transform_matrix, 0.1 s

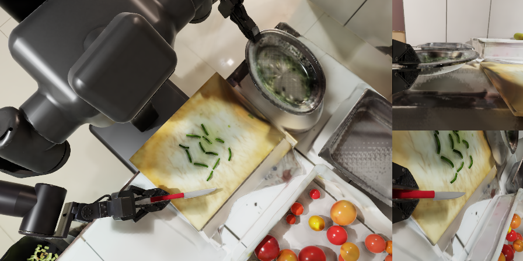R 249 -160 60, 49 63 -61, 79 -61 0, 16. L 99 422 68, 97 -9 -23, -24 -2 -97, 8. Camera 284 -56 1014, -12 12 -99, 72 69 0
right matrix: 0.367 0.793 0.487 0.249 0.482 -0.610 0.629 -0.160 0.795 0.004 -0.606 0.060; gripper: 0.016
left matrix: -0.081 -0.237 0.968 0.099 -0.996 -0.022 -0.088 0.422 0.042 -0.971 -0.235 0.068; gripper: 0.008

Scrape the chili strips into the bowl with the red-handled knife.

right matrix: 0.330 0.812 0.481 0.254 0.507 -0.582 0.636 -0.158 0.796 0.034 -0.604 0.059; gripper: 0.000
left matrix: -0.225 -0.227 0.948 0.061 -0.974 0.011 -0.228 0.419 0.041 -0.974 -0.224 0.065; gripper: 0.000
